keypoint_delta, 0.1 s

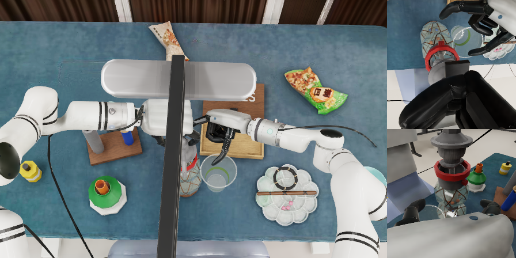R 18 1043 420, -66 42 -62, -68 0 73, 97, tips -2 75 139, -10 161 145, -18 70 92, -34 75 80, -51 77 69. L -25 926 383, 24 94 -26, 97 -23 8, 24, tips -2 98 117, 17 122 145, 20 69 88, 37 74 78, 53 77 69. Camera 1209, 0 91 42, 100 0 0

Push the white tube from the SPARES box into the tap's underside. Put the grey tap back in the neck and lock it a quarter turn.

R500500500504500496495500504t500501500i500499500 L500505500485503499515496501t500500500i500500500
